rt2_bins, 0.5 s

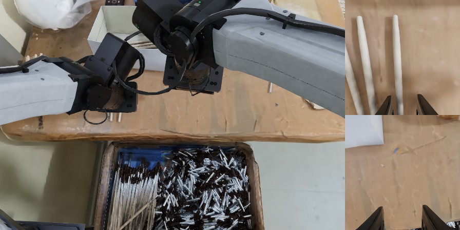R 327 -13 110, 32 -4 -95, -12 -99 0, 37. L 326 158 14, 39 0 -92, 0 -100 0, 24. Camera 59 10 553, 39 4 -92, 4 -100 -2

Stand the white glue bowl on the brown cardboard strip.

0 169 113 131 122 127 148 156 128 128 128 128 128 128 189
